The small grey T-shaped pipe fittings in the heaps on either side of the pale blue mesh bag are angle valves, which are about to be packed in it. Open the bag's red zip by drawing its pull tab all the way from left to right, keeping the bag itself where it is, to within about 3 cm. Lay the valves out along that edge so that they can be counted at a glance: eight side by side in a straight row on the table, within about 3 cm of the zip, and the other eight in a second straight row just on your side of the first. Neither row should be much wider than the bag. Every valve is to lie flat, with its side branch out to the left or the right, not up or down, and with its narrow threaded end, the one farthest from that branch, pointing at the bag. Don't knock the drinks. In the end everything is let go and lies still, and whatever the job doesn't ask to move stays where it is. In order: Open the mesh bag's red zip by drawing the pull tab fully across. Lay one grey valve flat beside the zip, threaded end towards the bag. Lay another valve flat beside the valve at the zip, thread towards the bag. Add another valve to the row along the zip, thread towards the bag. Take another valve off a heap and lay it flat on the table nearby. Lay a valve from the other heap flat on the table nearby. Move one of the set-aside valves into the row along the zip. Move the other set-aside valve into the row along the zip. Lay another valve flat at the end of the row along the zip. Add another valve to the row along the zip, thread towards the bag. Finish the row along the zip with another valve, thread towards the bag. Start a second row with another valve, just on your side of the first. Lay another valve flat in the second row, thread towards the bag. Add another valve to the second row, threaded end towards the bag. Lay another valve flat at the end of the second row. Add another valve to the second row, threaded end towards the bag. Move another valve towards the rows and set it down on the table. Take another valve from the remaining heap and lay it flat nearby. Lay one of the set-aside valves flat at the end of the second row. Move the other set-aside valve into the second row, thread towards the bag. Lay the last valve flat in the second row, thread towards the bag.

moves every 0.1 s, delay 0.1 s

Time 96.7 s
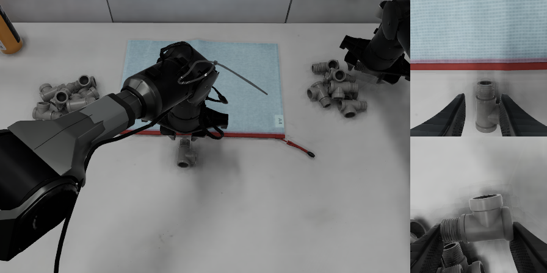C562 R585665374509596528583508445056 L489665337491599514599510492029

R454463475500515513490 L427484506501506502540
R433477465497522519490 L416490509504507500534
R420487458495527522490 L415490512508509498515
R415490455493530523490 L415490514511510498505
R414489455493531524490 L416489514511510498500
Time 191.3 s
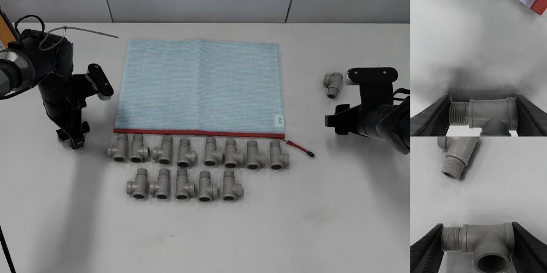C562 R573669349500583556600499500053 L434676343491599494548499412053

R499512502502500503490 L500488497499500500460
R499508501502500503490 L506474492499503497490
R499507500 L512460488500506493490
R500507500500501502514 L528462477503514484490
R500507499500501502507 L540472465505521476490
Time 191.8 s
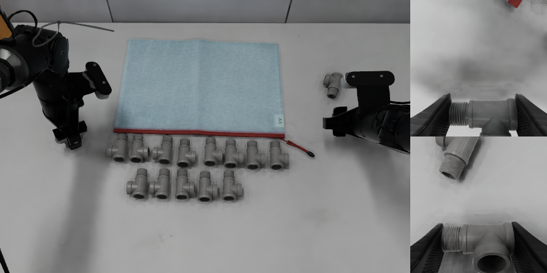C562 R573671350499582558600500501054 L435670339495600493545496411053

R500507499 L552485455509528470490
R500507498 L558491454514531466490
R500499498 L553491462516527470490
R500489498 L546491470516523474490
R502481500502501498500 L531490484512514483490
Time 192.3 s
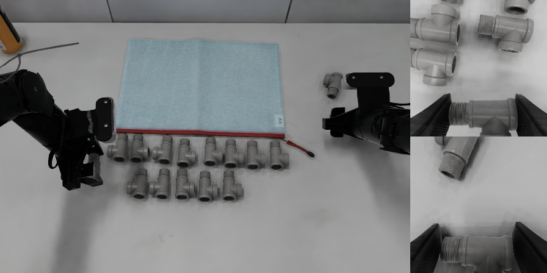C562 R573672349499582558600501501060 L453667319532595496508493401053

R504478502501502498500 L518491496508508491490
R502479501498501500500 L509491503505503496490
R500484500497499500500 L506492504504501498490
R498470501496498501500 L506492502504501497490
R497469501488497500500 L506493502503501497490
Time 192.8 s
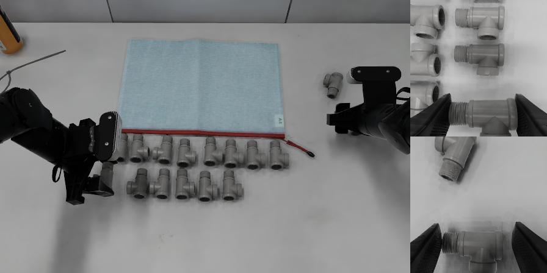C562 R574666349500583556600501500060 L458666315542591499499499400053

R498472501480497499500 L506493503503501498490
R498483497471496499518 L505493503503501498490
R499494494464495498518 L504493503503501499490
R500502491464495498509 L504493503503501499490
R502503489466495498500 L504494503
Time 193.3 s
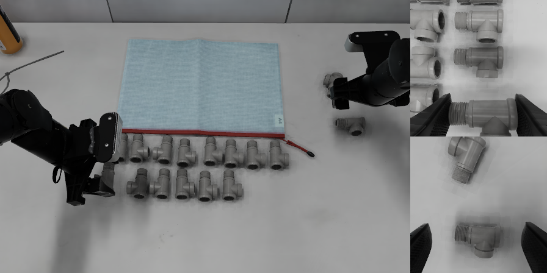C562 R572658352497596527600502505077 L459665315543590500499500400053

R502501491478497499500 L503496502
R503500493488499499500 L501497502
R503499496495500499500 L501498502
R503498498 L500499502
R502498498
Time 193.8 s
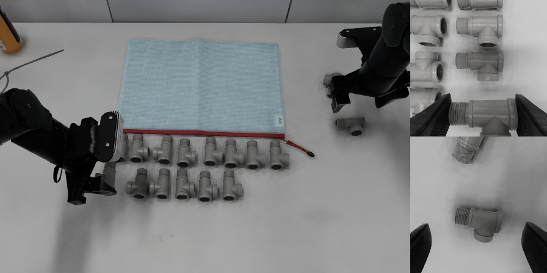C562 R572658350497600504600503509077 L460664315543590501498502400053

R502498499
R502499499
R502499500
hold
hold
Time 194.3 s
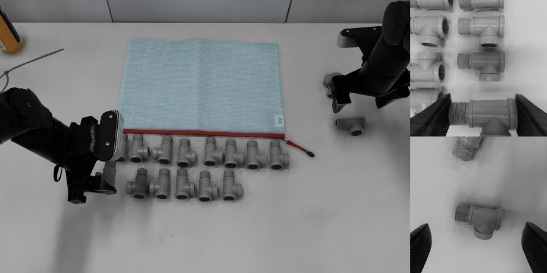C562 R573658350497600503600503509077 L460664316543590501498502400053

hold
hold
R502504497499502500500 L503504499501502500490
R503508495497505500500 L505507498501504500490
R503522494496505500500 L505518497501504500490
R502534494496504500500 L504528496500503500490
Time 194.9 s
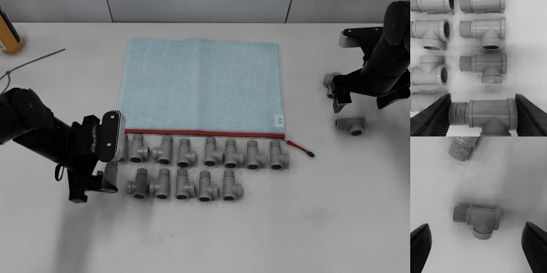C562 R573660350497600501600503505077 L461665316544590502495505400053

R501537496497502500500 L502533495
R500535499 L501531495
R500524501 L500523494
R500515502 L500516494
R500508502 L500511494
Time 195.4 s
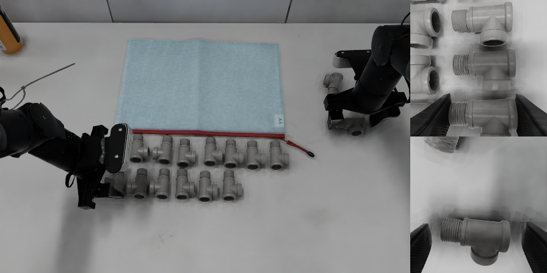C562 R574671348497600497600503503077 L462674317544590503494506400053

R500504502 L500508493
R500504501 L500507493497500500514
R500504501 L500507492497500500507
R500504501501499500460 L500507492
R500504500501499500460 L499507493
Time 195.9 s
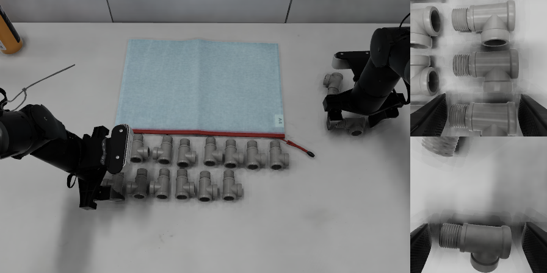C562 R574672348497600498600503503070 L462675317544590503494506400061

R500503500501500500460 L499499494
R500502500501500500460 L499490496
R500495500500500500460 L499472496
R500487500500500500460 L499455496
R495472496500505500490 L491450498499492503500
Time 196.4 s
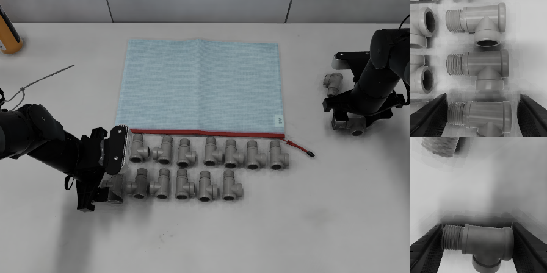C562 R574672348497600498600503503055 L462669315544590501494504400060

R489458492500510500490 L483453500498484507500
R472459480500526501490 L468464501497471511520
R455468470500539501490 L457472503498461513520
R439482458499552502490 L449476504500453514510
R432490452499559503490 L444478503502449513500
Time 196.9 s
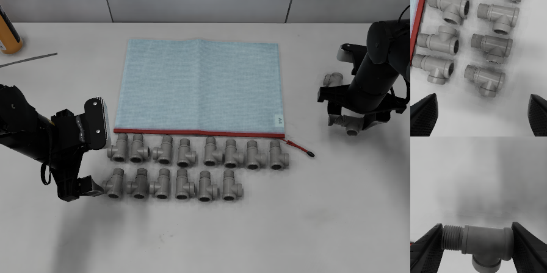C562 R563662339499600498594501465055 L450654316529595514531504405079

R429492452500563503490 L445480502505450511500
R429492454501564503490 L448480503508452509500
R432493456500562503490 L460484504508463506500
R435494457500560503490 L470488505507473504500
R449495466500547503490 L482492504505486503500
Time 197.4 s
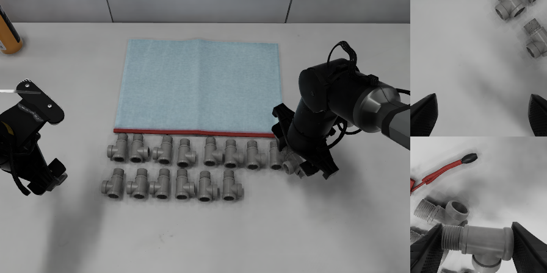C562 R538662321499600499541500409055 L434649316505596528576515436079

R462494475500535503490 L490495503504493502500
R478494486500519502490 L494496503503497501500
R489493494500509502490 L496496503502498501500
R494493497500503502490 L496496503502498500500
R495493498 L496496503502498500500
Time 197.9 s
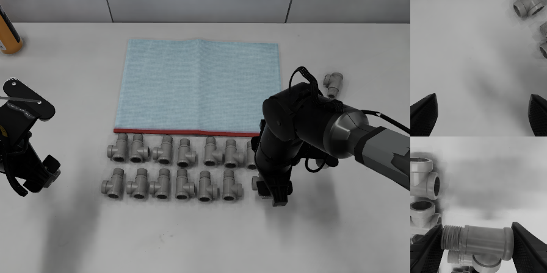C562 R527662314498600500503500400055 L431648317501595530580517443079

R496493498 L497496503
R496493498 L498497503
R496495498 L499498502
R497497499 L500498502
R498498499 L500498502
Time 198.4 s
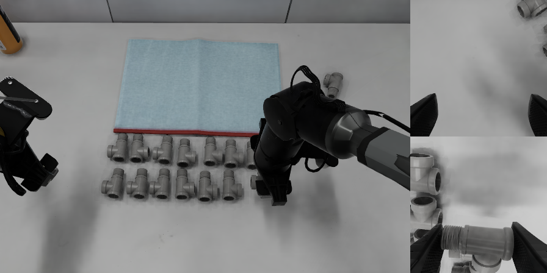C562 R526661314497600501503501400055 L430647317501595531581518444079

hold
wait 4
R501503500
R503507500
R503518500
R503529500500501499490
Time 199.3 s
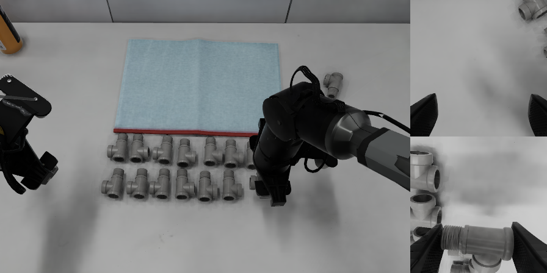C562 R526661313497600501503501400055 L430647318501595532581518444079

R503533500
R503534500
R503525500
R502518501
R502512501
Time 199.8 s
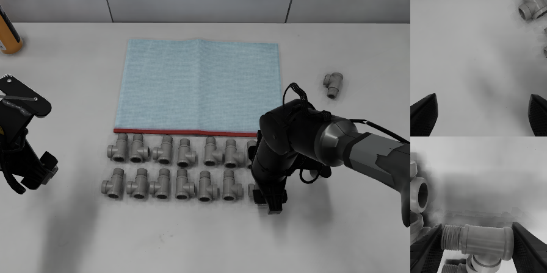C562 R526670313497600501503501400055 L430647318501595532581518444079

R503510500
R503509499499500500514
R503509499499500500507
R503508499
R503509499
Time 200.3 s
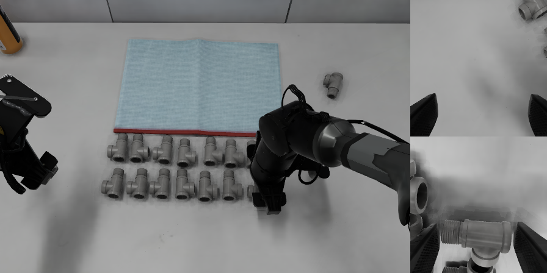C562 R526671313496600501503501400062 L430647318501595532581518444079

R504502498
R504495498
R504476499
R504459500
R513456512501503501500
R522462522502506502500
